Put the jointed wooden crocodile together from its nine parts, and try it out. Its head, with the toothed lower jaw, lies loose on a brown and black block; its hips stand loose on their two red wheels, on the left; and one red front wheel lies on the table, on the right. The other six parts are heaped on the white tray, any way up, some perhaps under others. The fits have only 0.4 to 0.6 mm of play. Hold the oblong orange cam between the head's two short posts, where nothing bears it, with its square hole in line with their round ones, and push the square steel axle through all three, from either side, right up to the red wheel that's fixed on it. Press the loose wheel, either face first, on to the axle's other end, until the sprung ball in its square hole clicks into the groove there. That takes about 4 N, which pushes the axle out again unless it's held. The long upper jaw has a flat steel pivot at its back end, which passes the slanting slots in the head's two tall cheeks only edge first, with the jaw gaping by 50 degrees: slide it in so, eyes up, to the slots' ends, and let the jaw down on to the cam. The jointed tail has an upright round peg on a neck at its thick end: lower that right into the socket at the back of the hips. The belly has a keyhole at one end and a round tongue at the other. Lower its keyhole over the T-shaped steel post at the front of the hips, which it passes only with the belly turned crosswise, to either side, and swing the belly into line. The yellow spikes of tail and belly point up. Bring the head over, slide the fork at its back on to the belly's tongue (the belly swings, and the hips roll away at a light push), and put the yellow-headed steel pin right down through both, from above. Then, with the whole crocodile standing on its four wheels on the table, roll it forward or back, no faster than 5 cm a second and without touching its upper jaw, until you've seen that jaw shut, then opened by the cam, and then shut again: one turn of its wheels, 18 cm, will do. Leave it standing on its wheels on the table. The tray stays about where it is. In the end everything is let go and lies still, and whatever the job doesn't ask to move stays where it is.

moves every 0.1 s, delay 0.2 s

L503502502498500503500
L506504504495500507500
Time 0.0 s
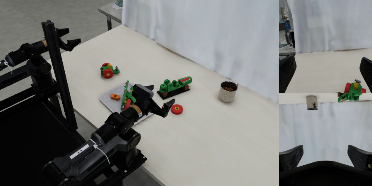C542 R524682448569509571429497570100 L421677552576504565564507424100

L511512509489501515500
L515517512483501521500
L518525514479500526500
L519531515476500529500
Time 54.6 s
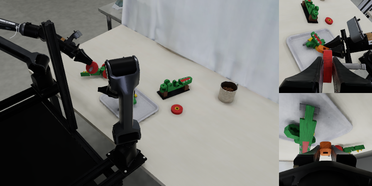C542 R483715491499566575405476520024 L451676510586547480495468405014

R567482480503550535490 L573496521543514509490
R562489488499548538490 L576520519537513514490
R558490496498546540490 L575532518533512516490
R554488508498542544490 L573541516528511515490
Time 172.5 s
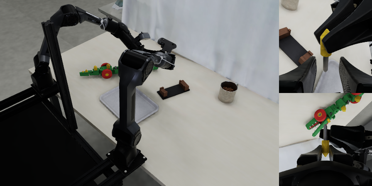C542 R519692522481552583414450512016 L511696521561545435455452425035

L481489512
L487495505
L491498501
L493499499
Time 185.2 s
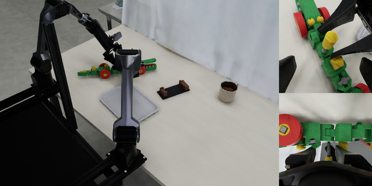C542 R485724558485542590401502483043 L476722560559573465470479407099

R501493502
R501494502
R501494502
R502494502
R502495502
R502495502
R501495502
R501496502
R501496501
R501497501
R501498501
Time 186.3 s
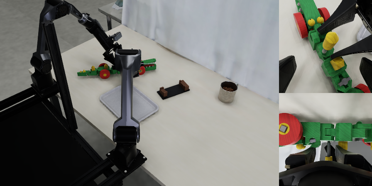C542 R484724558485542590401502483043 L476722560559573465470479407099

hold
hold
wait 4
R498497500
R495494500501499500500
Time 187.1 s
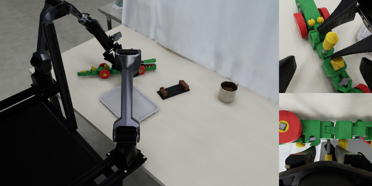C542 R484723558485541590401502483044 L476722560559573465470479407099

R494489501502499500500
R494487501503499500500
R495482501503499500500
R496478500504499500500
R502479487
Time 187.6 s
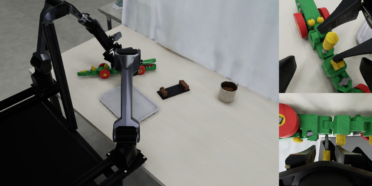C542 R483719559484538591402502482044 L476722560559573465470479407099

R506484474
R516488468499503500500 L504491501501501499500
R526490469497506499500 L508482501503501499500
R546485470495512498500 L515464499505501503500
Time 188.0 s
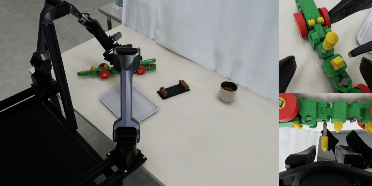C542 R483712554484535592402502482044 L476722560559573465469480407099

R561482469494516498500 L522447496507500507500
R571484463491519498500 L521443494508495515460
R573486457490521499500 L515448492508489521460
R569489449489521499500 L506460495510480524460
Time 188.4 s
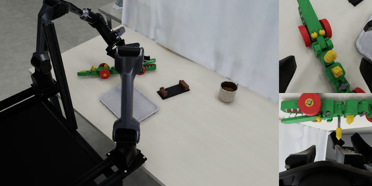C542 R499703545497537593400504496044 L482710560553579470470484406086

R566491444489521500500 L500469500512474524468
R560494438488521501500 L493483503512472522481
R556496434488521502500 L488492504512473519493
R549499428488521503500 L486504503508480515500
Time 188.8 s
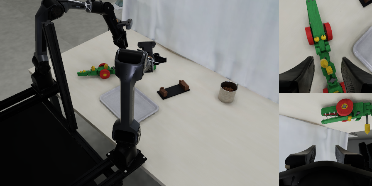C542 R521695528519544588402505518044 L483701559534594490496491401036

R544501425488521504500 L488511501506486510500
R537504420489521506500 L495512501503493505500
R530507418489521507500 L500515500502496502500
R521511415489521508500 L503510501
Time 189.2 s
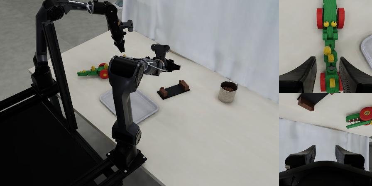C542 R536691505537552577409505540044 L479704559519598502514499401035

R514514413489521509500 L504506502
R505518416490521511500 L503503501
R498521420491519511500 L503501501
R492522433492516511500 L503501501
